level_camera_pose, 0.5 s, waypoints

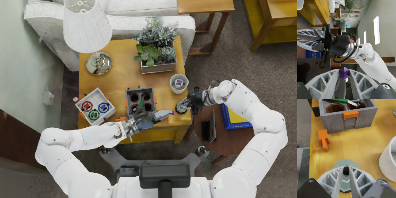R 167 1352 478, -63 77 8, 12 0 99, 13. L 79 1215 387, 94 -3 35, -3 -100 -1, 15. Camera 1423, -1 94 35, 100 1 0
R542838369437577508512500599013 L520804347594497535497400499015

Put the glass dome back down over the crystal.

R542835369437577508512500599003 L523810350592518535522403490010
